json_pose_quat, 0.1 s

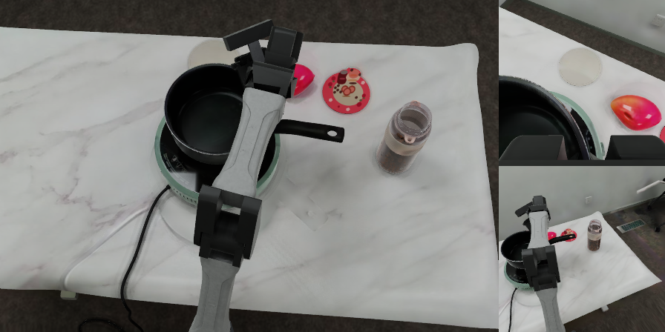R 455 -246 166, 63 9 -77, 13 -99 0, 9. Camera -141 -40 1257, 38 -12 -92, -31 -95 0
{"arm": {"position": [0.455, -0.246, 0.166], "rotation": [0.024, -0.938, -0.061, -0.340], "gripper": 0.009}}

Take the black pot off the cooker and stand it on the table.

{"arm": {"position": [0.455, -0.243, 0.173], "rotation": [0.028, -0.934, -0.062, -0.351], "gripper": 0.000}}
